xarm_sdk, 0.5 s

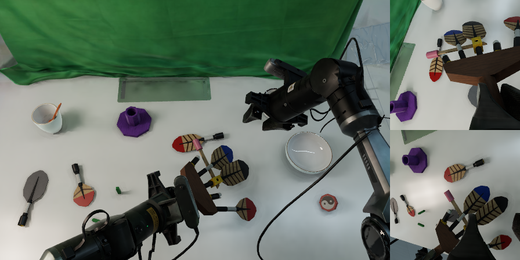R 395 -137 223, 18 41 -90, -13 -89 -43, 46. L 241 33 155, 54 -44 -72, -84 -30 -45, 20. Camera 12 15 824, 51 -2 -86, -1 -100 2
right.set_servo_cartesian([394.7, -137.4, 222.7, -154.2, -6.0, -11.0])
right.set_gripper_position(395)
left.set_servo_cartesian([241.1, 32.8, 154.7, -148.0, -32.1, -88.7])
left.set_gripper_position(171)

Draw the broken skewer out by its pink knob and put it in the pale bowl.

right.set_servo_cartesian([394.7, -137.4, 222.6, -154.2, -5.9, -11.0])
right.set_gripper_position(401)
left.set_servo_cartesian([226.5, -10.5, 108.0, -156.9, -53.2, -80.4])
left.set_gripper_position(0)
